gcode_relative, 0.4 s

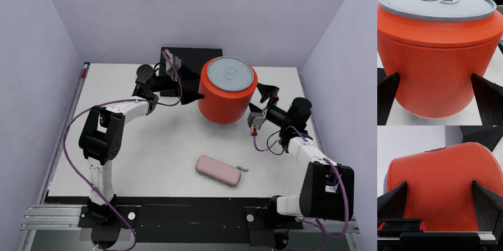R 402 -229 227, 66 74 -11, -24 6 -97, 93. L 422 -21 257, 8 -99 14, -100 -7 7, 93. Camera -162 32 942, 51 -2 -86, 1 -100 3

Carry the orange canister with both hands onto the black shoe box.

T1 G91 G1 X4.4 Y17.4 Z20.7 A0.4 B-0.1 C2.7 S92.8
T2 G91 G1 X-2.6 Y21.3 Z24.8 A-0.3 B1.1 C2.4 S92.8
